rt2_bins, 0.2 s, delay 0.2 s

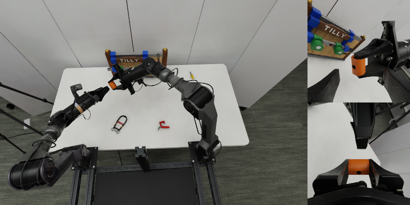R 296 128 272, -2 85 -53, 56 45 70, 34. L 263 170 283, 71 -69 -12, -43 -56 70, 66. Camera -171 -48 936, 47 -2 -88, -5 -100 0

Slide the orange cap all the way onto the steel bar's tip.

0 128 128 128 128 128 128 255 128 128 128 128 128 128 87
